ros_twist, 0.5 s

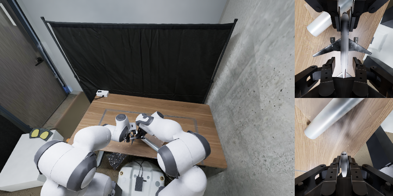R 394 41 141, -17 52 -84, -95 -31 0, 16. L 369 120 137, 2 -6 -100, -95 -32 0, 38. Camera -90 -57 1151, 69 4 -72, 9 -100 3

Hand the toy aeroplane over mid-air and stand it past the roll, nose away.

right_twist: {linear: {x: 0.000, y: 0.000, z: 0.000}, angular: {x: 0.00, y: 0.00, z: 0.00}}
right_gripper: {position: 0.000}
left_twist: {linear: {x: 0.000, y: -0.001, z: 0.000}, angular: {x: 0.00, y: 0.00, z: 0.00}}
left_gripper: {position: 0.037}
